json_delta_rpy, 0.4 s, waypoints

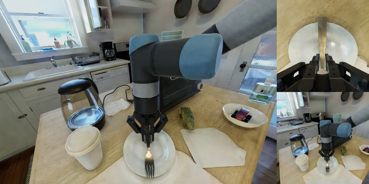R 554 253 53, -13 11 -99, -65 -76 0, 13. Camera 379 412 351, 70 -54 -47, -63 -77 -7

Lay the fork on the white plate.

{"arm": {"position": {"x": -0.9, "y": -2.1, "z": 16.1}, "rotation": {"roll": 0.1, "pitch": 0.3, "yaw": 0.0}, "grip": 0.36}}
